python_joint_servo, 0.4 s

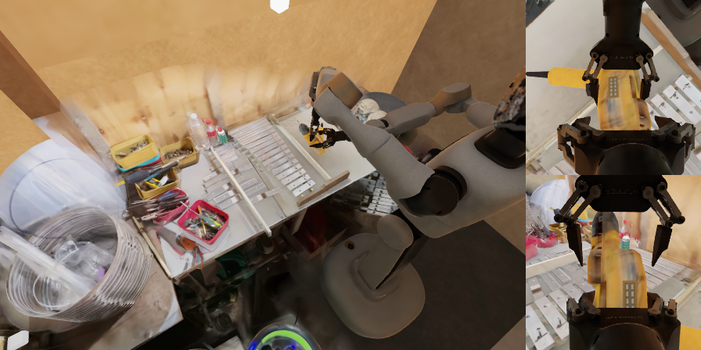R joints 3 60 -72 98 76 -5 21, 556 126 180, 60 69 -40, 76 -65 1, 77. L joints 130 70 -73 -76 -35 1 66, 558 133 226, 2 2 -100, -77 64 0, 102. Camera -75 755 1079, 51 -28 -81, -49 -87 -1
right.servo_j([0.054, 1.039, -1.259, 1.715, 1.331, -0.079, 0.375])
right.gripper.move(0.077)
left.servo_j([2.274, 1.220, -1.275, -1.325, -0.605, 0.013, 1.157])
left.gripper.move(0.102)

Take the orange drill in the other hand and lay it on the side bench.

right.gripper.move(0.037)
left.servo_j([2.305, 1.222, -1.266, -1.316, -0.594, 0.009, 1.131])
